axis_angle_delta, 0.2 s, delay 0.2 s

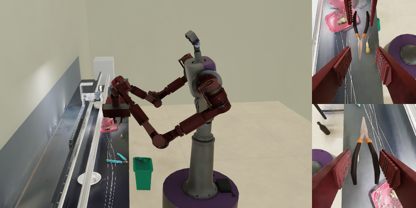R 580 0 105, 4 64 -77, 100 -5 1, 40. L 573 91 140, 0 -57 -82, -100 0 0, 34. Base. Camera 435 1738 848, -6 -94 -34, -100 6 0

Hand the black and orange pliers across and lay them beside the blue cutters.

right position: 0.0 0.0 0.0; gripper: 0.0
left position: 0.6 -1.9 -1.9; rotation: -0.68 -0.29 -0.67 0.7; gripper: 3.5
